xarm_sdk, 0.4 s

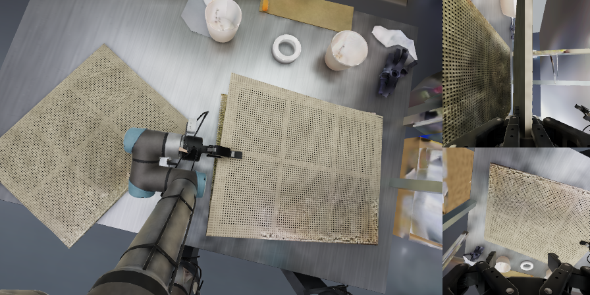R 372 -228 423, 47 13 -87, -29 96 -2, 88. L 485 168 139, 6 -99 -14, 0 -14 99, 10. Camera 435 231 686, 12 -2 -99, 20 -98 4
right.set_servo_cartesian([372.3, -227.8, 422.6, -178.9, 29.3, -162.7])
right.set_gripper_position(850)
left.set_servo_cartesian([484.7, 167.7, 138.8, 97.9, -0.2, 3.7])
left.set_gripper_position(92)

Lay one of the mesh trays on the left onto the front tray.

left.set_servo_cartesian([484.6, 169.3, 119.3, 98.5, -0.2, 5.9])
left.set_gripper_position(0)
